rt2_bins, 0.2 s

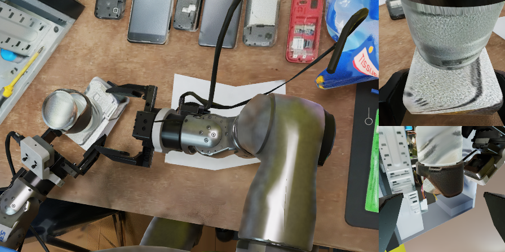R 210 121 123, 16 99 -7, -99 16 6, 80. L 203 207 38, 78 -52 -36, -55 -83 0, 67. Camera 162 -197 709, 6 31 -95, 2 -95 -31

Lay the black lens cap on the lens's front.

0 129 128 128 143 214 125 0 128 128 128 128 128 128 98
